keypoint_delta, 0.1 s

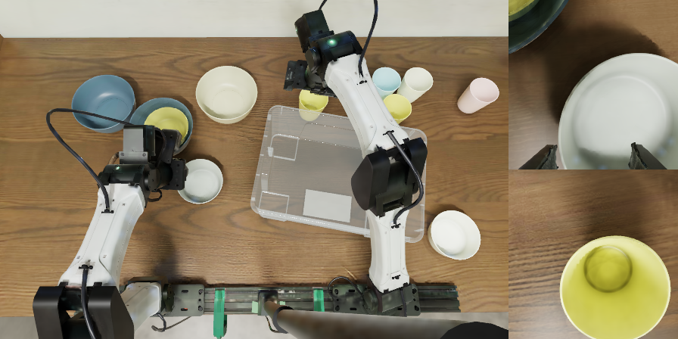R 152 758 478, 5 95 31, 99 0 -17, 92. L -178 798 268, 21 90 38, 98 -17 -14, 36. Camera 904, 1 95 32, 100 -1 0

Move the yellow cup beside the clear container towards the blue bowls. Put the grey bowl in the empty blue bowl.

R506502503500499506507498498 L500498500503500501494500502
